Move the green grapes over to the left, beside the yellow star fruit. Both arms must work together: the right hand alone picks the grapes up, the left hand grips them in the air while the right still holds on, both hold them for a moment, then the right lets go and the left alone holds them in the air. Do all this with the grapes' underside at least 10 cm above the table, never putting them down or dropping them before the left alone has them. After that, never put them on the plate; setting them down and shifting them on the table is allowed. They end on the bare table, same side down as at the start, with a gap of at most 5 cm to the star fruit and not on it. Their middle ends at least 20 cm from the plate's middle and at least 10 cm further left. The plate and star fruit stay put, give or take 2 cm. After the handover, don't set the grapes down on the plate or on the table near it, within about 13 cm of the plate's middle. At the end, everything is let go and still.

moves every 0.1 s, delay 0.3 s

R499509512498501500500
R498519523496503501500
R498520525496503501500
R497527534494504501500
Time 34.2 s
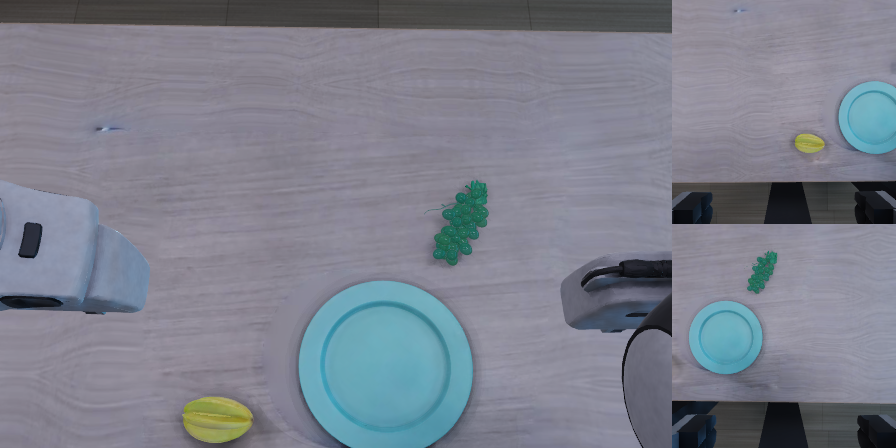C567 R567626283501600501600499500079e565542168 L441625287499600503600501497079e440542169

R496531539493505502500
R495533543493506502500
R494536546492507502500
R494537548492507502500
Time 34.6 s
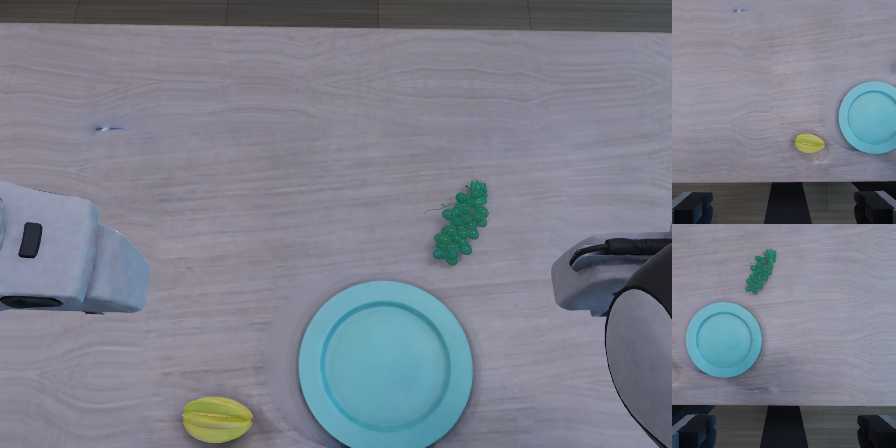C567 R567631288501600498600499499078e565539177 L441625287499600503600501497078e440542169

R494537548492507502500
R493538548492506502500
R493538548492506502500
R493537548493507502500
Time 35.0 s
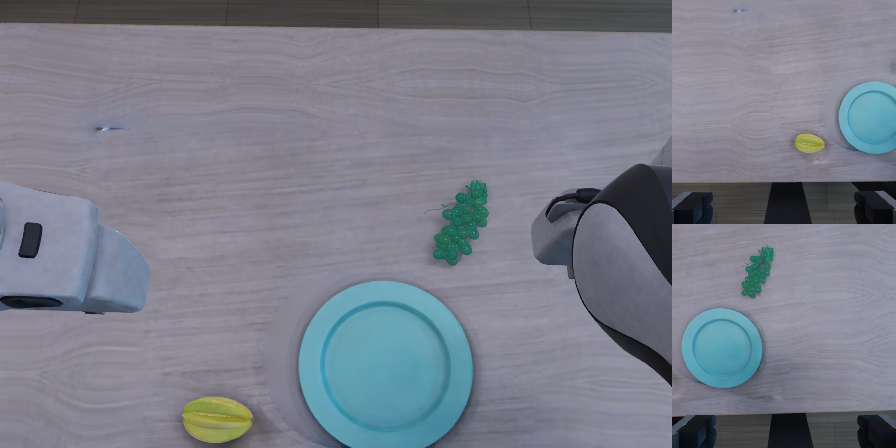C567 R566639299499600491600500494078e565535196 L441625287499600503600501497078e440542169

R493537548493507502500
R492537549493507502500
R492537548493507502500
R492538547492507502500
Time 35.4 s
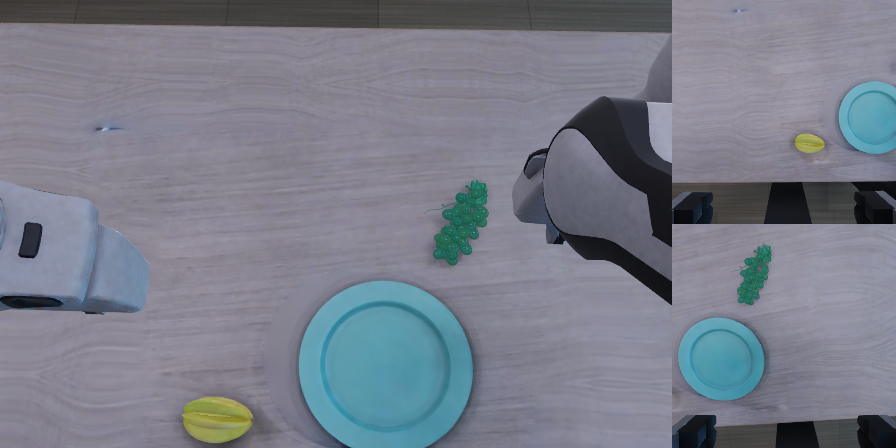C567 R565648310497599484599501490078e566536215 L441625287499600503600501497078e440542169

R492538546492507502500
R492537545491506502500
R492536545491506503500
R492536546491506503500
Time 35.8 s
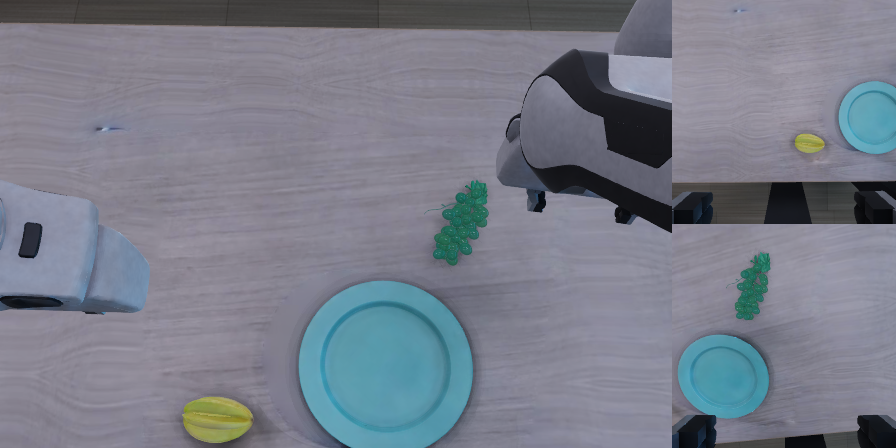C567 R565659324495598479599502484078e566543235 L441625287499600503600501497078e440542169

R492536546491507503500
R492537546491507502500
R493537546491507502500
R493537545492507502500
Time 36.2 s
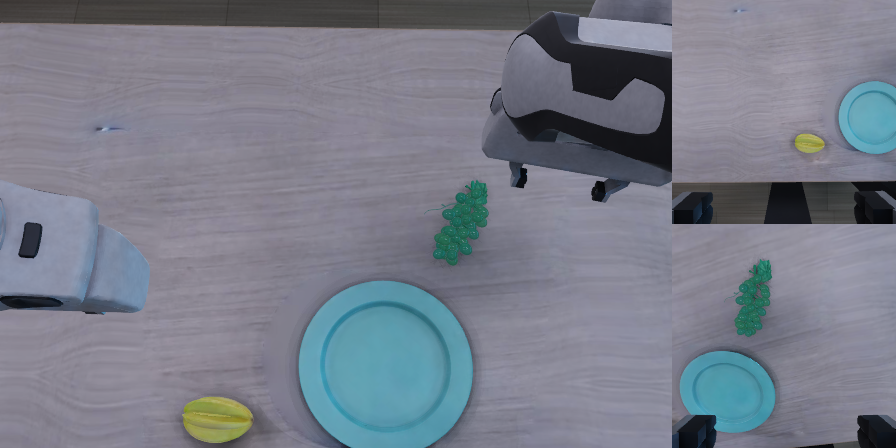C567 R564667334493596473598502481078e566550248 L441625287499600503600501497078e440542169

R493538545492507502500
R493539544492507503500
R493540543491507503500
R492542541491507503500
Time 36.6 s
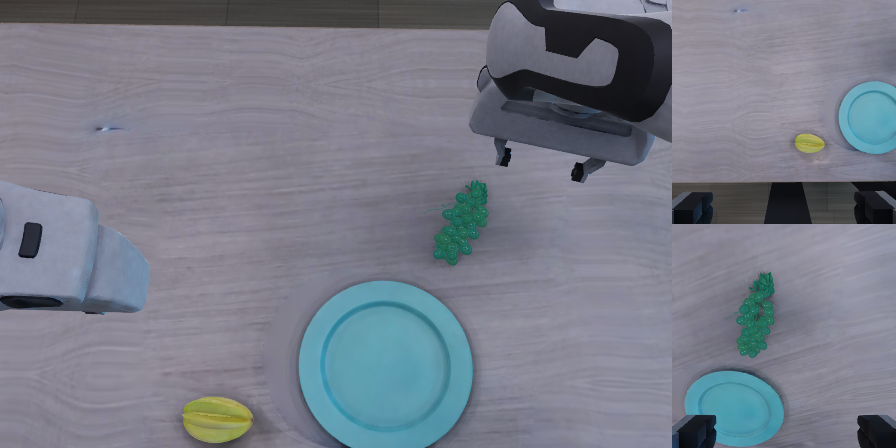C567 R563676345490594467597502476078e566562261 L441625287499600503600501497078e440542169

R492545540492507503500
R492546539492507503500
R491548533492507503500
R491547528493507503500
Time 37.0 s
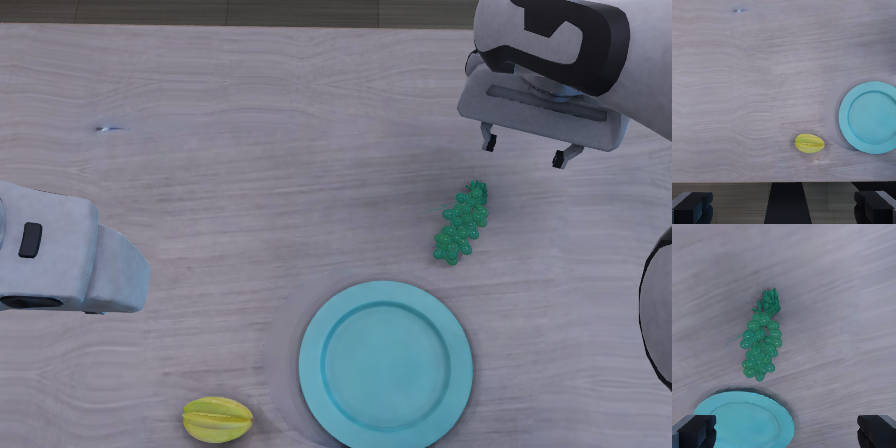C567 R561686355487591461596501472078e566577272 L441625287499600503600501497078e440542169

R491544523494507503500
R492538518495506503500
R493530512496505503500
R494524507496505502500
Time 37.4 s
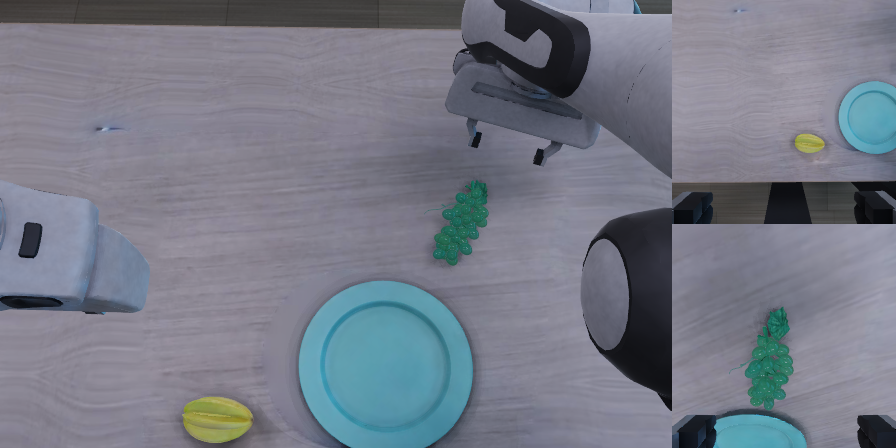C567 R559698362485588455595500468078e566595279 L441625287499600503600501497078e440542169

R494518504497505502500
R494514502497505502500
R495512501498504502500
R495511500498504502500
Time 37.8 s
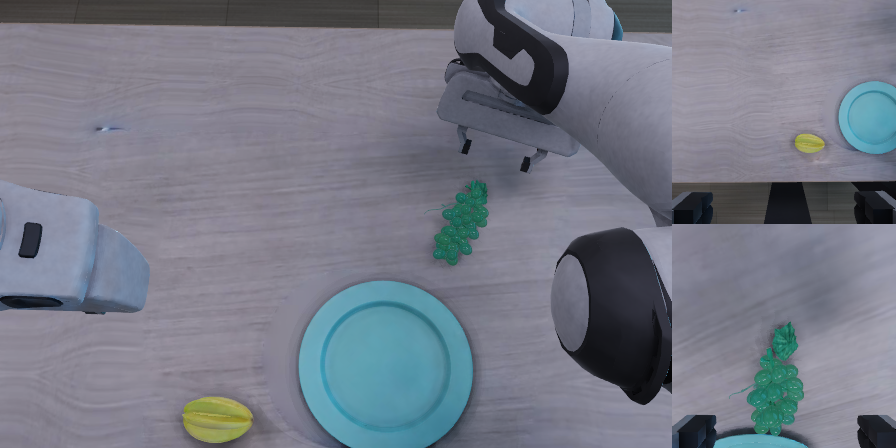C567 R558707364483586452594499465078e566609282 L441625287499600503600501497078e440542169

R495511499498504502500
R495511498497504502500
R495509499497504502500
R496506500498504502500
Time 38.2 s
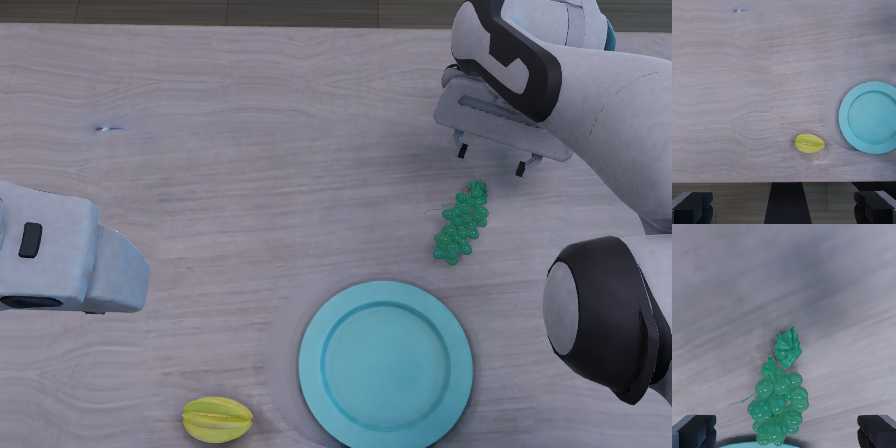C567 R557710364482586451593499464078e566613282 L441625287499600503600501497078e440542169

R497504501499503502500
R497502500499503502500
R497501500499503502500
R497501500499503502500
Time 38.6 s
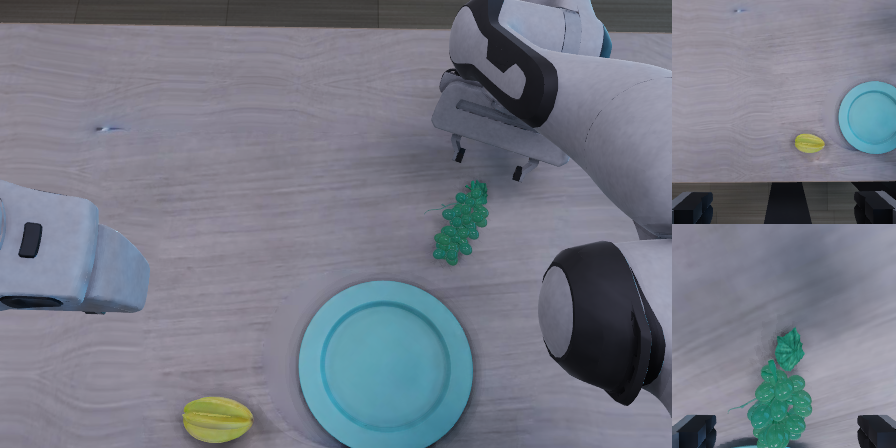C567 R557713364482585450593499463078e566616282 L441625287499600503600501497078e440542169

R498502500499503502500
R499502500
hold
hold
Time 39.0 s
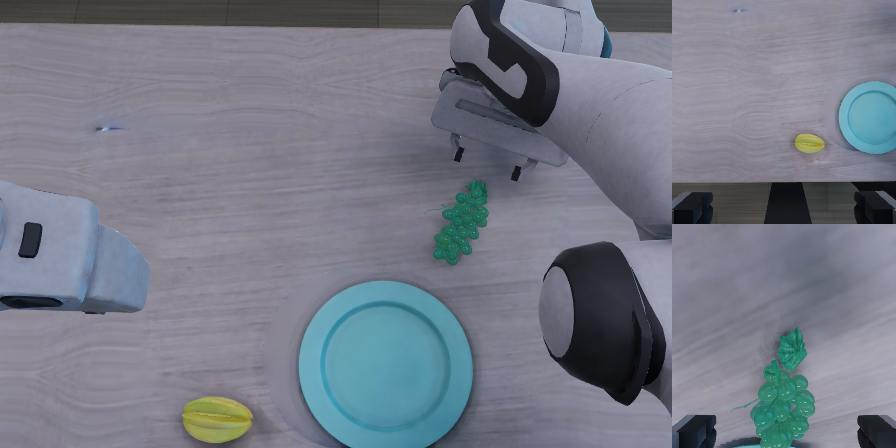C567 R556713364480585450593500462078e567616282 L441625287499600503600501497078e440542169

hold
hold
hold
hold
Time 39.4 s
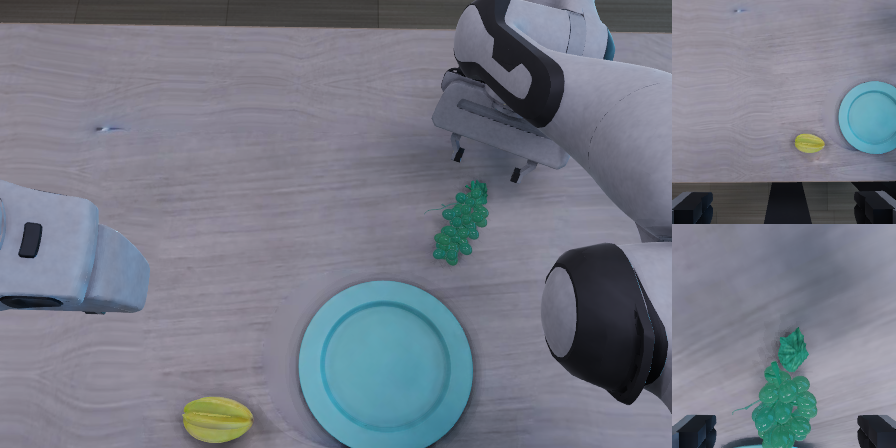C567 R556713364478584450592501460078e567617282 L441625287499600503600501497078e440542169

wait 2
R497509490
R494518482
R494518481
R493520479
R494516481
R495512483
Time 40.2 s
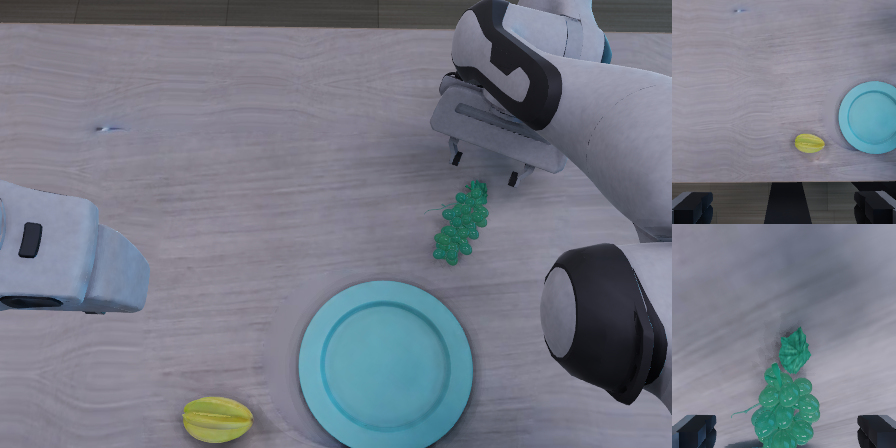C567 R555717362478584450592500460078e567617282 L441625287499600503600501497078e440542169

R496509485
R497506487
R498504489
R499502490
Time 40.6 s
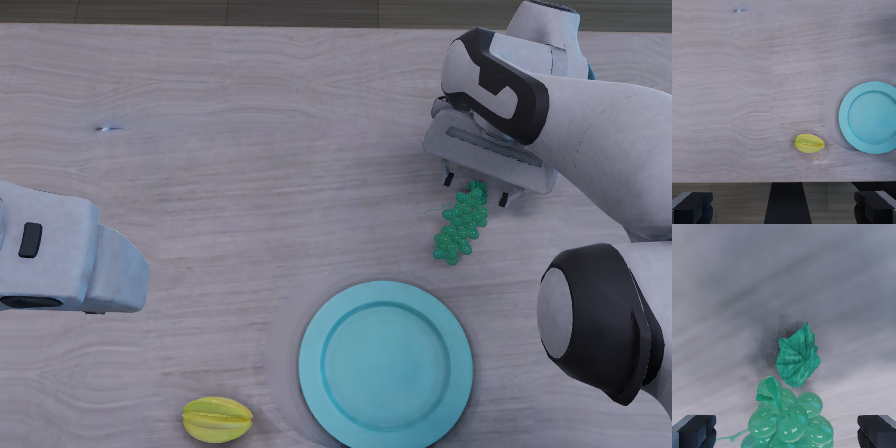C567 R553723358478583449592500460078e566617282 L441625287499600503600501497078e440542169

R499502491
R499502491
R498502491
R498501492
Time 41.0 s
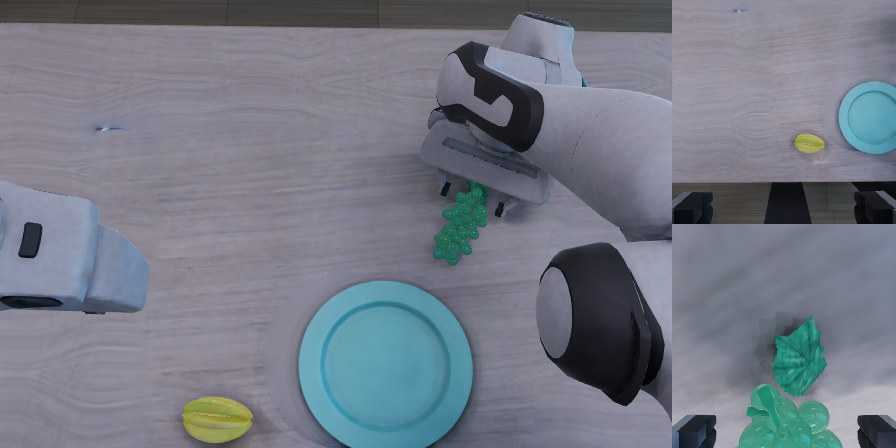C567 R552726356478583449591500460078e566616282 L441625287499600503600501497078e440542169

R499499494502499500495
R500496495502499500495
R501495497502499500495
R501494497502499500495
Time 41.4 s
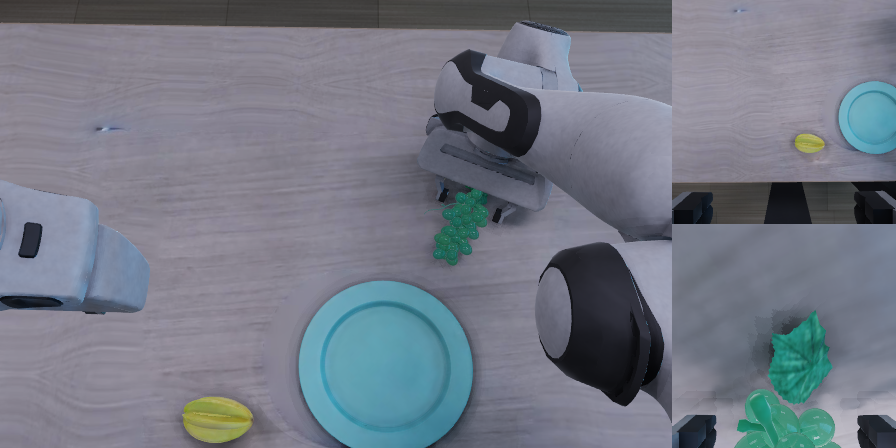C567 R552729354478583449591499459074e566616282 L441625287499600503600501497078e440542169

R501495497502499500495
R501496495501499500495
R501498492500498500495
R501502491499498500495
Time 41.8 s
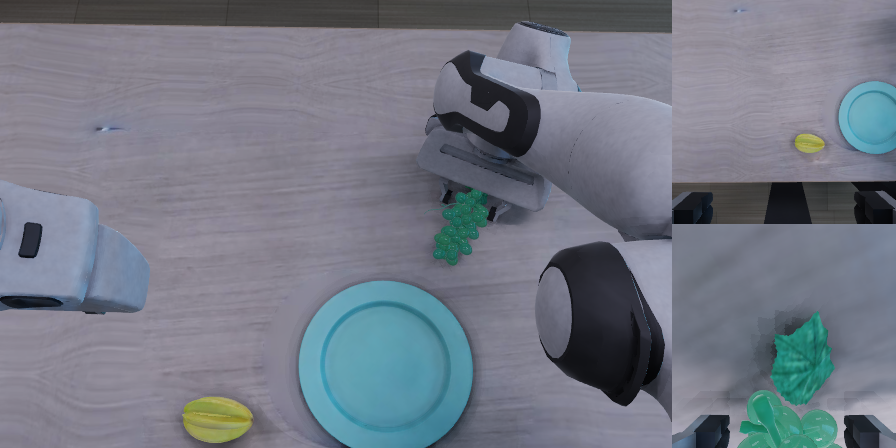C567 R552728355478584450591500459063e566615282 L441625287499600503600501497078e440542169

R501505492499498500495
R501505495499499500495
R501504498499499500495
R502503500500500500495
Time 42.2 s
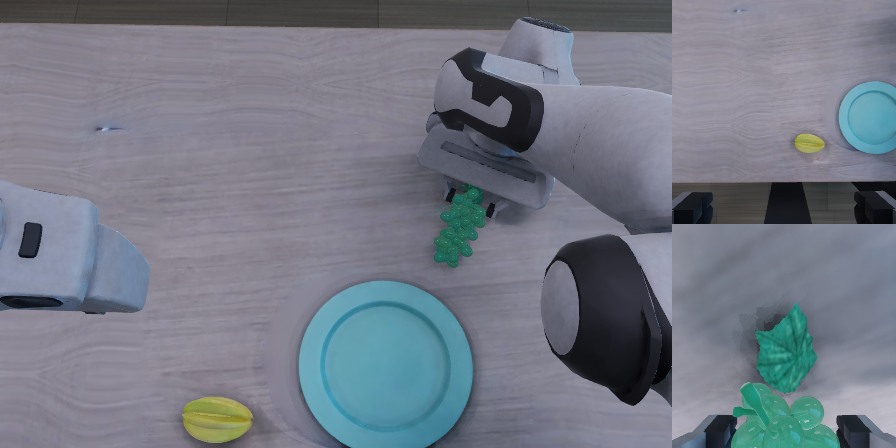C567 R552726354478584451591500460055e566612282 L441625287499600503600501497078e440542169

R501503500500500500495
R501503501500500499495
R501503501500500499495
R501503501500500499495
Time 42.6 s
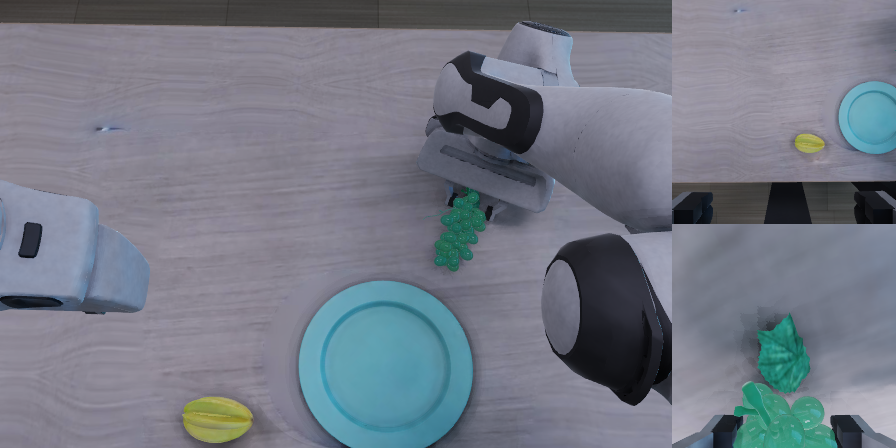C567 R552727353478584450592501460048e566612282 L441625287499600503600501497078e440542169

R501503501500500500495
R501503501500500500507
R500503501
R500503501
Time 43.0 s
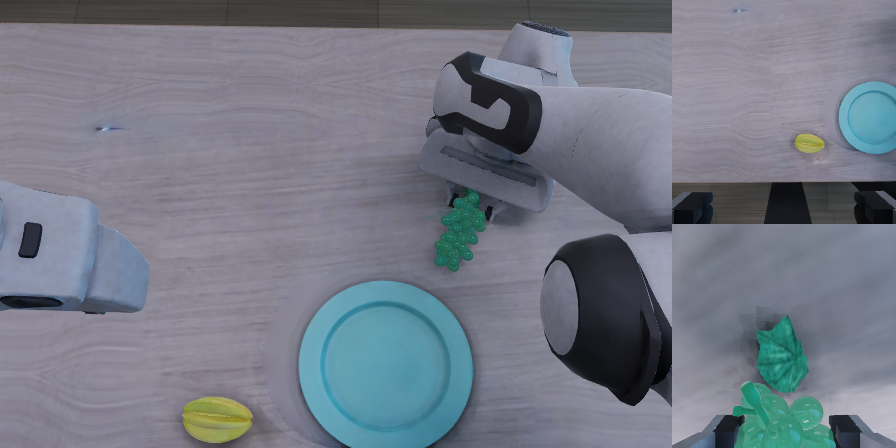C567 R552727353478584450592500460047e565612282 L441625287499600503600501497078e440542169

R500503501
R500503501
R500503501
R500503501
R500502501
R500502501
R500502501
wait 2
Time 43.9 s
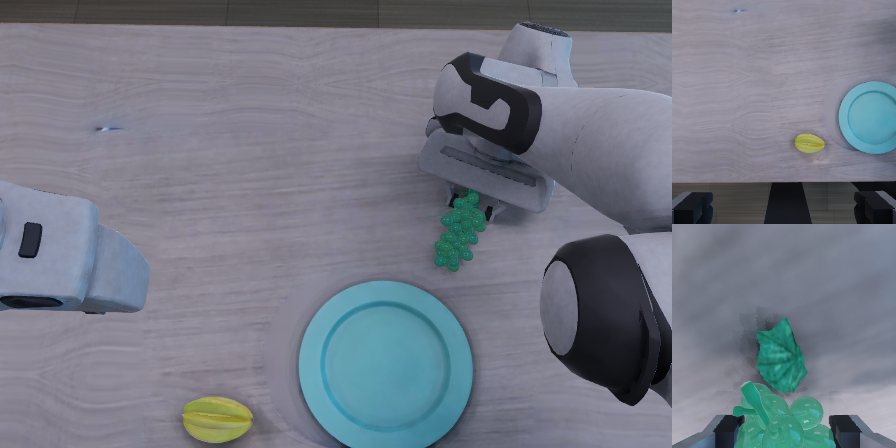C567 R552727353478584450592500460047e565612282 L441625287499600503600501497078e440542169

hold
hold
hold
hold
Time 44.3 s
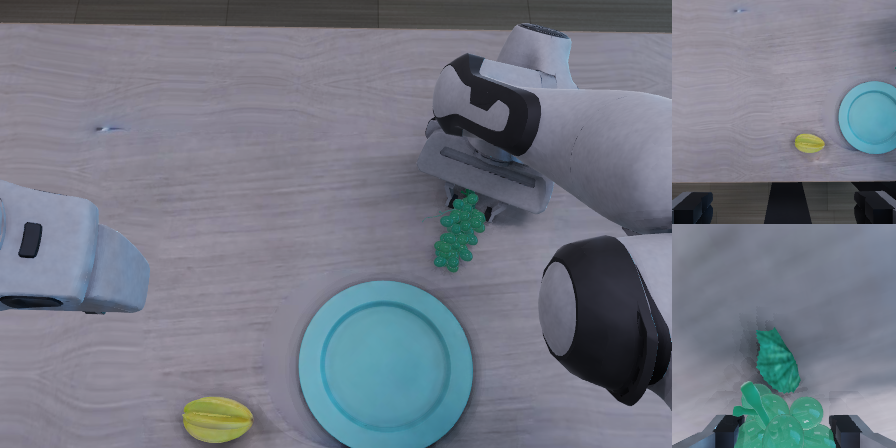C567 R552728353478584450592500460047e565612282 L441625287499600503600501497078e440542169

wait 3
R499487499 L507508507498493498500
R497475497 L514515514495485495500
R494461495499508500500 L520523521493479493500
R492447492499515500500 L524528527492477493500
R492450491499515500500 L518523524493482495500
R490445485499519499500 L519524525492482495500
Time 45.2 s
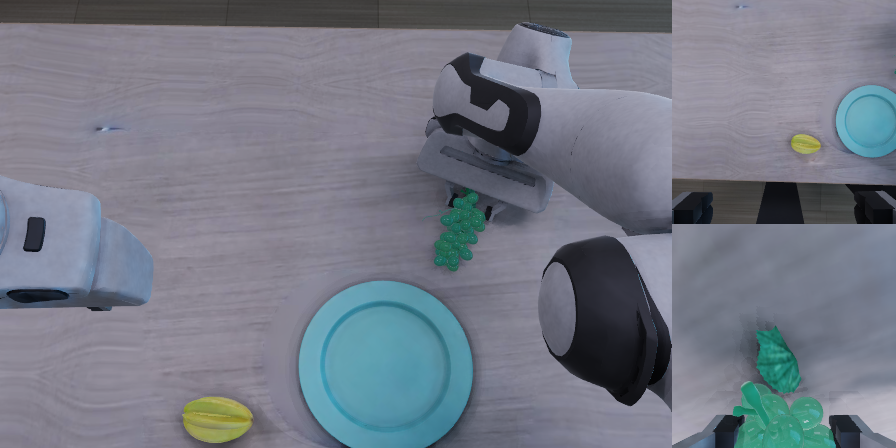C567 R552727354478584451592500460047e565612282 L443626288502600502600498504078e440541171

R488444480498522499500 L520523526492480494500
R489455479498519499500 L517518522494484495500
R485453473498520499500 L519520523493482495500
R480452469498522499500 L521523525493480494500
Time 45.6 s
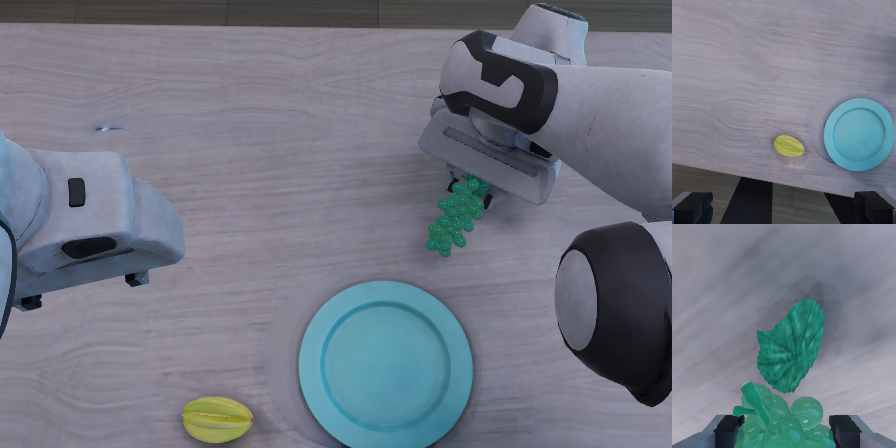C567 R549717355472584454586501448047e566603281 L448632293508600497597493523078e441538182

R482460471498518500500 L518519521494484495500
R477459467498520499500 L520522523493482495500
R472460463499522499500 L522524524492480494500
R475466467499518499500 L519519521494484496500
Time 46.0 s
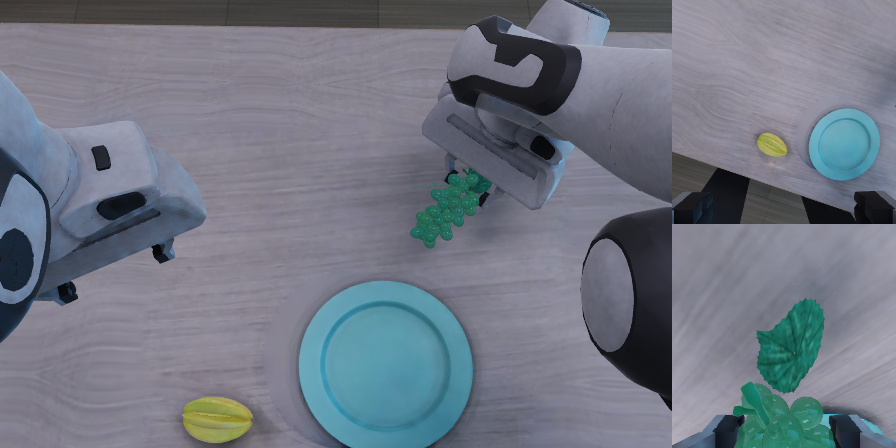C567 R546708352464584459575500434047e566591278 L452637297515599493591489540078e441536192

R471467461499519499500 L520522522494483495500
R468468458498521499500 L522524524493480494500
R474473463498518499500 L519520520494484495500
R472475459498519498500 L520523521493482495500
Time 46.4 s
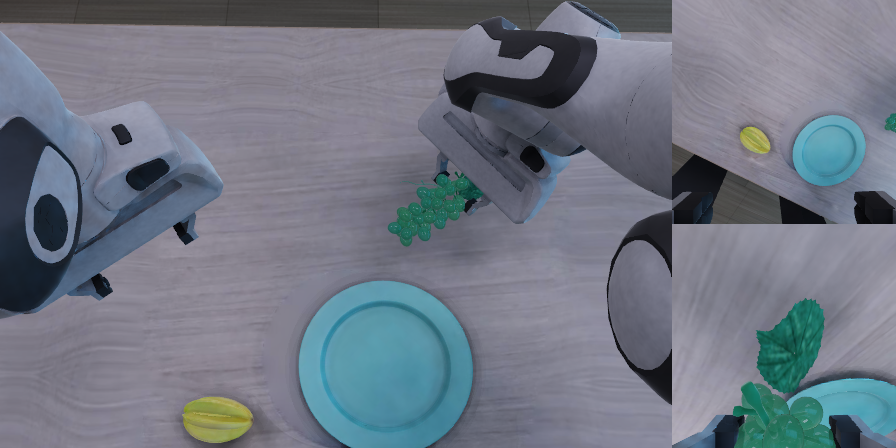C567 R540702348457584466562500422047e565581274 L457642302521597490582488555078e442535202

R469476458499521498500 L523526523493480495500
R474479463499518498500 L519521519494484496500
R471478459499519498500 L521524520494483495500
R469478458498521498500 L523526521493480494500
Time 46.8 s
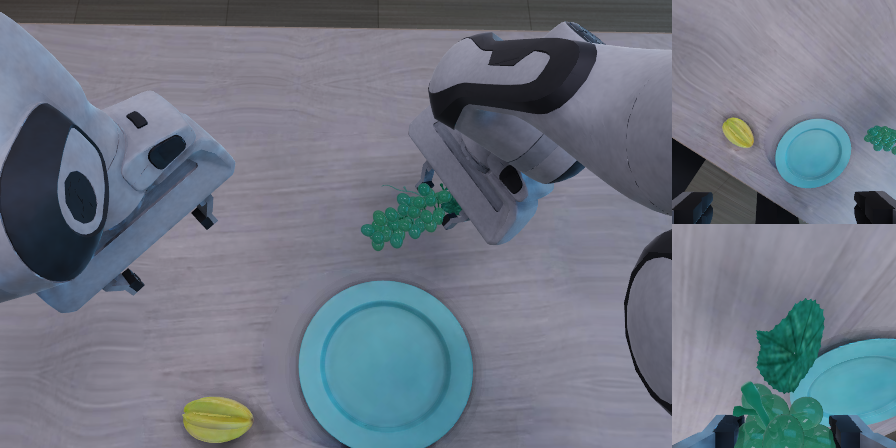C567 R532698341451583473547500412047e563573269 L461648306528595489571487569078e442535211

R476479463498517498500 L519522518494483495500
R474479460498518498500 L520525519494482495500
R471478459499521498500 L522528520493480494500
R478480464499517498500 L519523517494484496500
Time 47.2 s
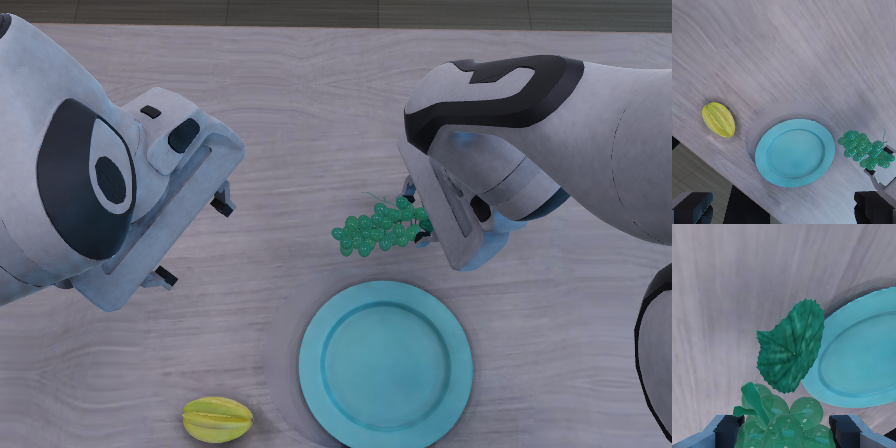C567 R524697335447583482531499405047e561567265 L466653310535593489557488581078e443537219

R475479460498518498500 L521526517494483495500
R475479460498519498500 L523528518493481495500
R481480466499516498500 L519523515495484496500
R489483472499510498500 L519525514494483496500
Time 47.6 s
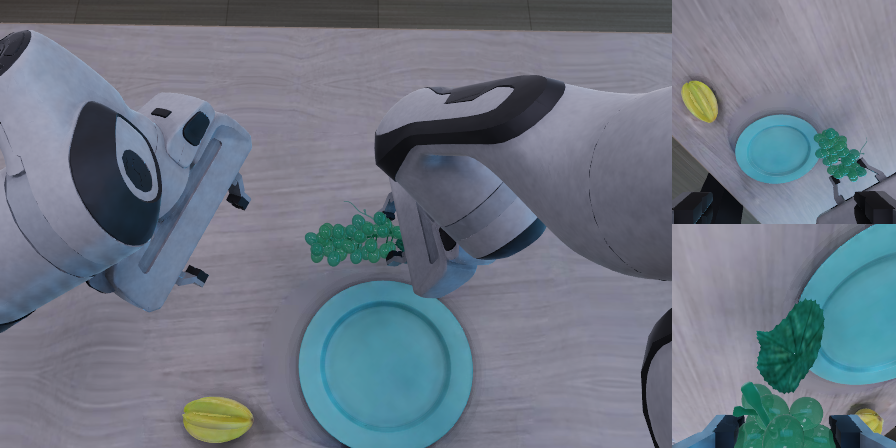C567 R515695327445583492512498401047e558562261 L472660314542590491541490591078e444539227

R496484479499505498500 L519525513494483496500
R501486485499503498500 L519524513494484495500
R502487487499503498500 L515520510496488497500
R501487487 L513518509496490497500
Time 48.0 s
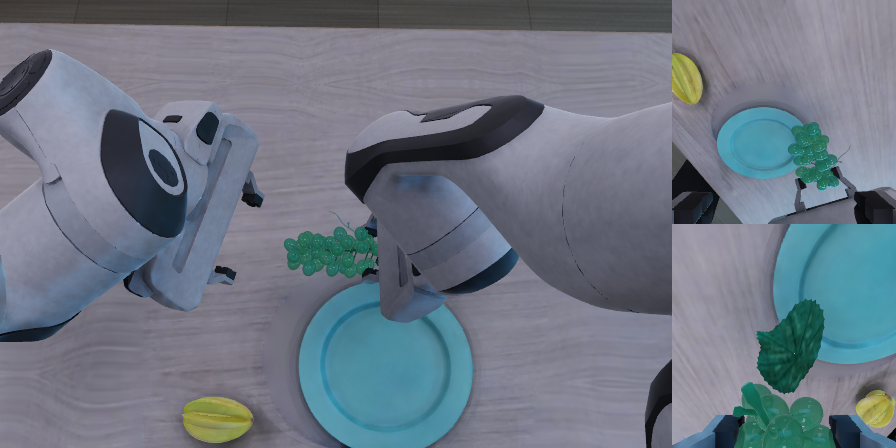C567 R509693323444583498501498400047e556559258 L476665317547588493527493596078e445541233

R501487487 L512516508497490498500
R500488487 L511515508497490498500
R500490490 L511514507497491498500
R500493494 L511514506497492498500
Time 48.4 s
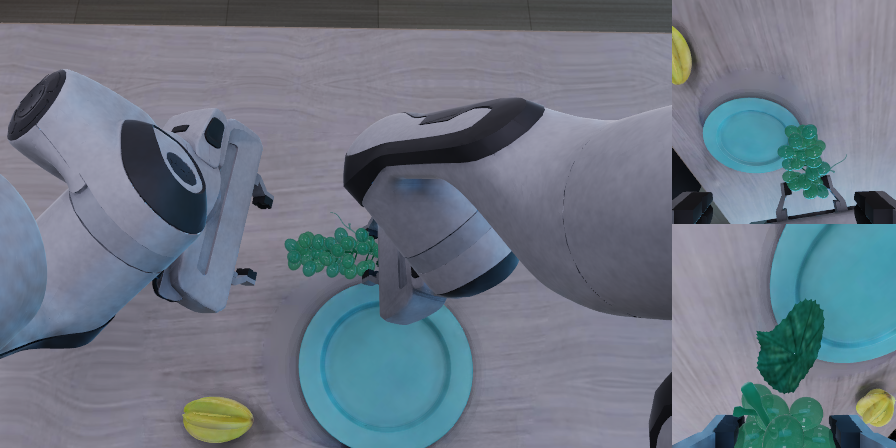C567 R510693322445583498499497400047e556558257 L479670318551586495516496599078e446543238

R500497498 L510513506498492499500
L510514506498492499500
R500503502 L509512506498494499500
R500504502 L507509505498495499500
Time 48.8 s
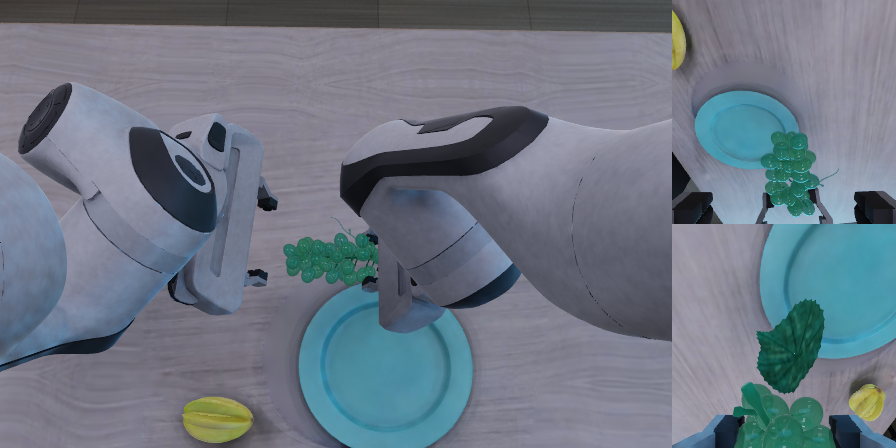C567 R510689318446584499498497400047e556555253 L481673319554584497508498600078e446544241

R500504502 L506507505499497500500
R500504502 L505505505
R499504502 L504505505
R499504502 L504505504
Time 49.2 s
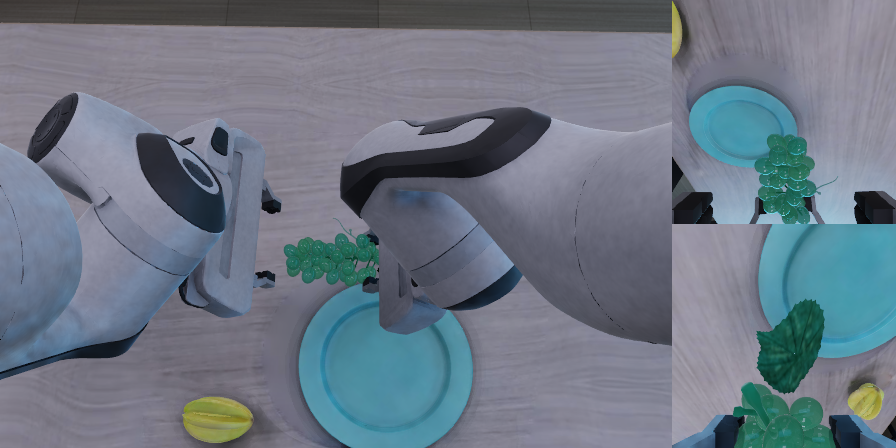C567 R510689318446584499498497400047e556555253 L482674319555584498504500600078e447545242

R499503502 L504505503
R499503503 L503504502
R499501503 L502502502
R498501503
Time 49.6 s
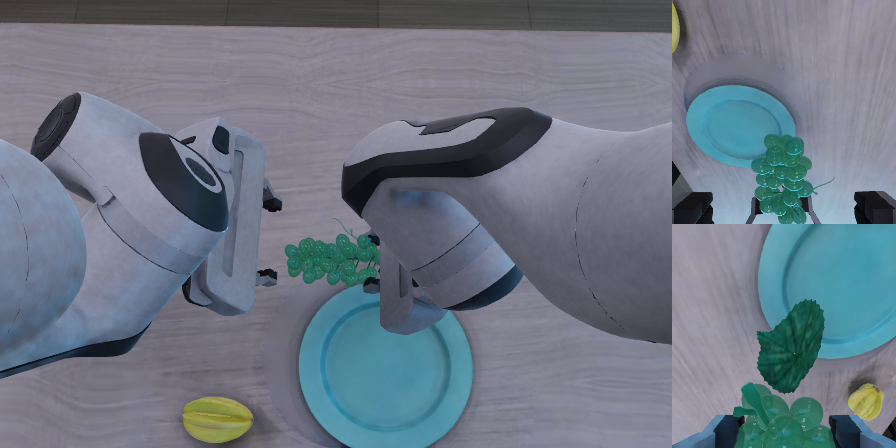C567 R510689318446584499498497400047e556555253 L483675320555584499503500600078e447546243

R499500503
hold
hold
hold
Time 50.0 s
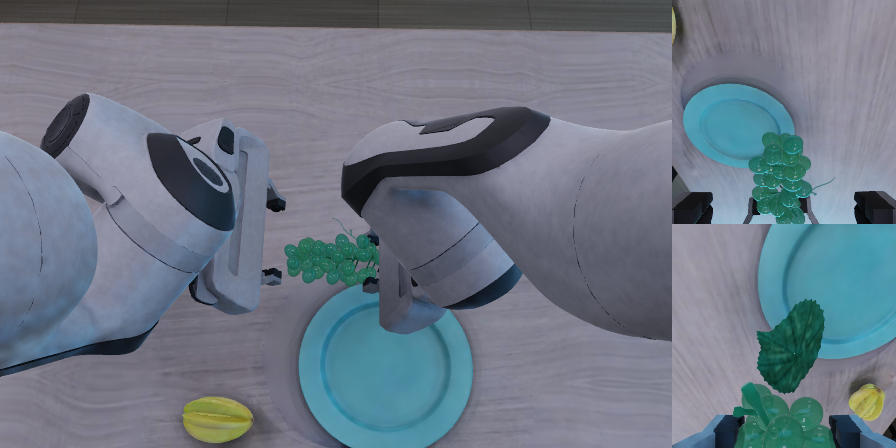C567 R510690319446584498497497400047e556555254 L484676320554584499502500600078e447546244

hold
hold
hold
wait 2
L506511498
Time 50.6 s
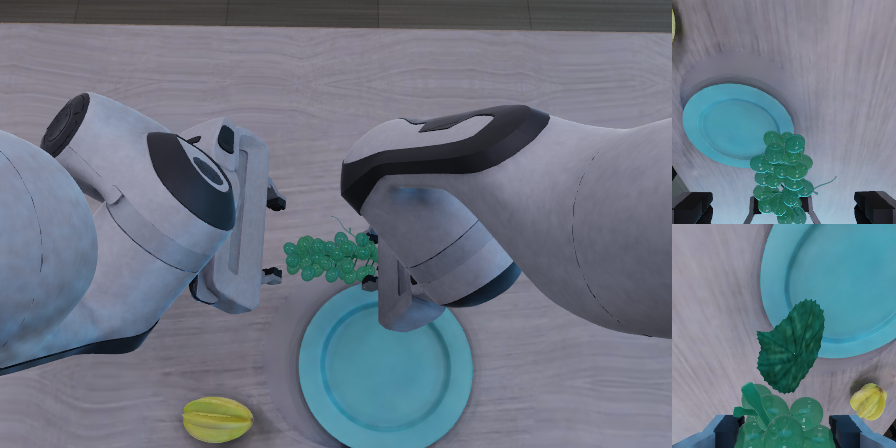C567 R510690319446584499498497400047e556556254 L484676320554584499502500600078e447546244

L512521498
L513522498
L516527498
L515527501
L514525503
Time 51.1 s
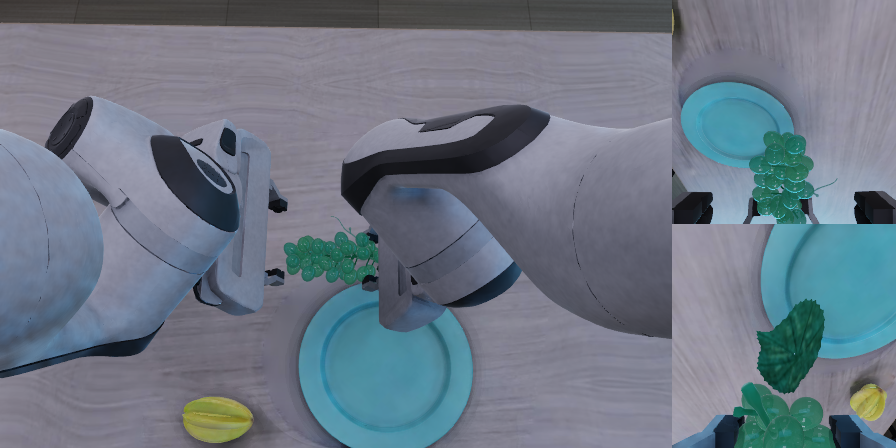C567 R510690319446584499498497400047e556556254 L485677320554584499501500600078e448547245

L513523504
L511520504
L509517504
L508515504
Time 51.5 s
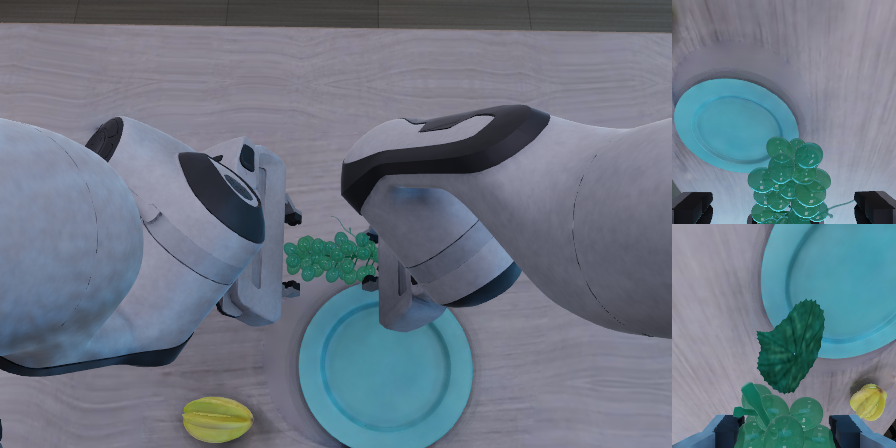C567 R510690319446584499498497400047e556556254 L489683319554584498501501600078e450550249

L507513504
L508513503
L508513503
L507511502
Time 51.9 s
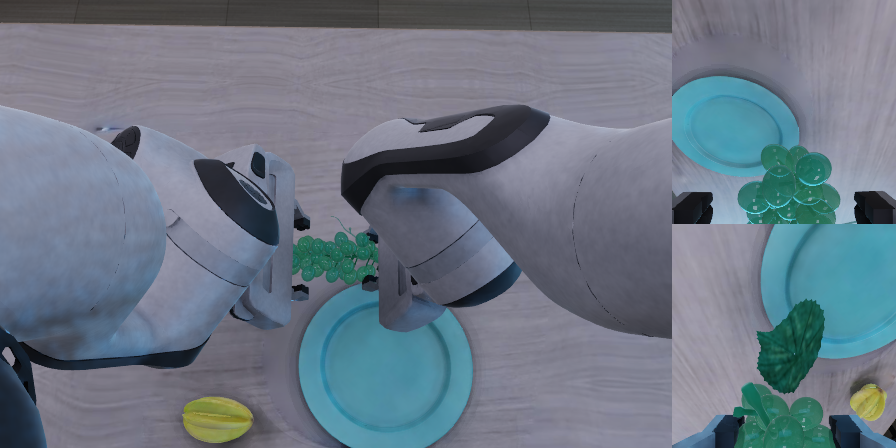C567 R510690319446584499498497400047e556556254 L491687319554584498501502600078e451552253

L505509503502502500495
L503506503502502500495
L502504503502502500495
L502504502502502500495
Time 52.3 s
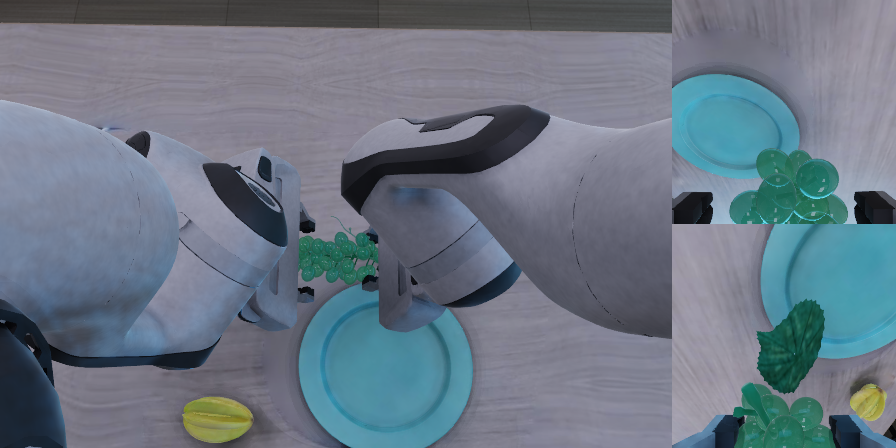C567 R510690319446584499498497400047e556556254 L493690319554584498501502600077e451554254

L502504502502502500495
L502504502501501500495
L502503501501501500495
L501502501500501500495
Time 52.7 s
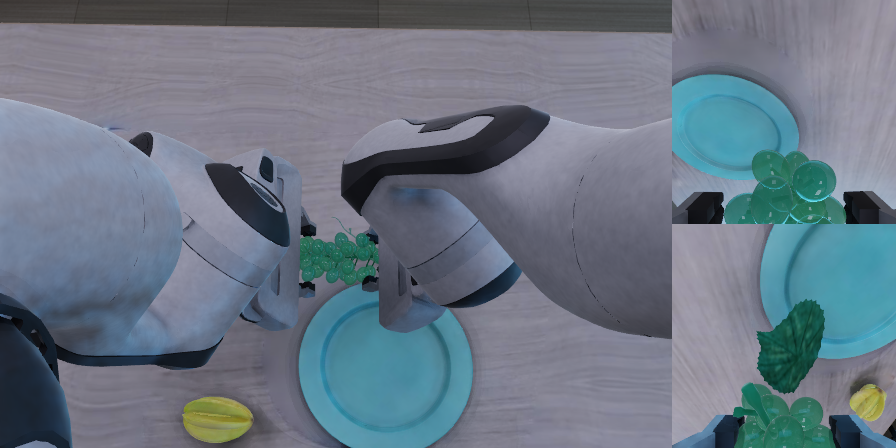C567 R510690319446584499498497400047e556556254 L493690319554584499501501600064e451554255

L500501501500500500495
L500500501500500500495
L499500500500500500495
L499500500500500500495
